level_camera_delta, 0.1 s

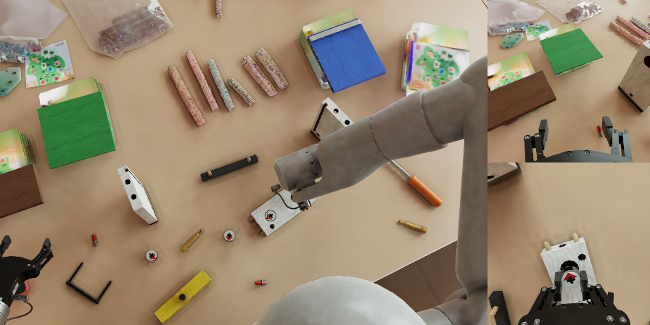R 123 1071 241, 9 99 4, 36 0 -93, 24. L -417 926 108, 5 56 83, 100 1 -7, 71. Camera 1126, 0 96 28, 100 0 0

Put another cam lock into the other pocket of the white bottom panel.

R500504501501502499476
